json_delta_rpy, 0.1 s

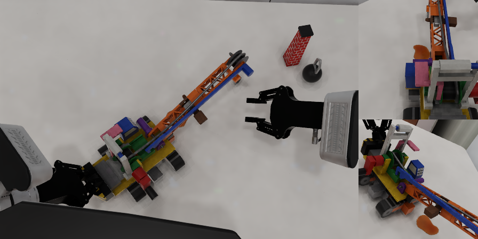R 365 -182 126, 36 71 -60, 90 -10 43, 27. L 259 111 98, 36 -50 -79, -80 -60 2, 12. Camera 97 -34 756, 38 -2 -93, -4 -100 0

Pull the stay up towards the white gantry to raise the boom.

{"right": {"grip": 0.43}, "left": {"position": {"x": 0.0, "y": -0.3, "z": 0.3}, "grip": 0.00}}
